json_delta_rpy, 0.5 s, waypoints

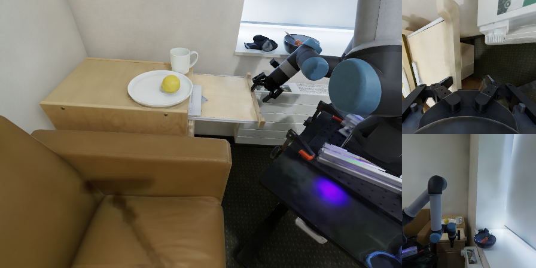R 461 -122 -21, 38 39 -84, -59 -59 -54, 85. Camera 108 636 503, 47 -51 -72, -69 -72 6

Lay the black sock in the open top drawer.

{"arm": {"position": {"x": -2.8, "y": -17.0, "z": 67.0}, "rotation": {"roll": -14.2, "pitch": 22.7, "yaw": 17.6}}}
